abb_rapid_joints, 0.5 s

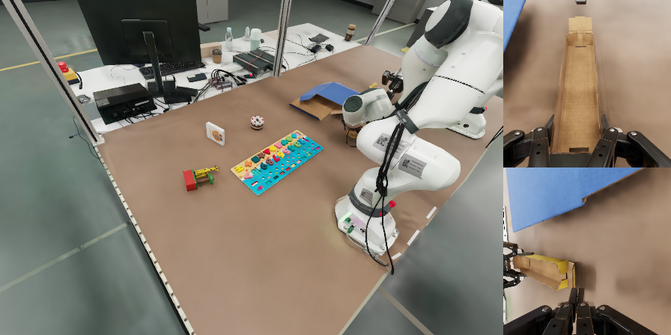R joints -47 46 71 -160 4 188 4, 312 -182 59, -4 67 -74, 6 -74 -67, 5. L joints -83 26 29 -138 -126 144 147, 293 71 12, 4 -67 -74, -100 -6 0, 57. Camera -58 1153 752, 48 -46 -75, -63 -77 8
T_ROB_R: MoveAbsJ [-47.4,45.8,71.2,-160.3,4.0,188.0,3.8], vmax, fine, tool0;
T_ROB_R: g_MoveTo 5.4;
T_ROB_L: MoveAbsJ [-83.0,25.7,28.6,-138.1,-125.6,144.2,146.9], vmax, fine, tool0;
T_ROB_L: g_MoveTo 57.0;

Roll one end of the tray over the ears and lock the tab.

T_ROB_R: MoveAbsJ [-38.0,53.4,64.0,-156.4,3.5,194.3,2.0], vmax, fine, tool0;
T_ROB_R: g_MoveTo 13.4;
T_ROB_L: MoveAbsJ [-82.9,26.1,28.5,-138.0,-125.5,144.2,146.8], vmax, fine, tool0;
T_ROB_L: g_MoveTo 51.8;
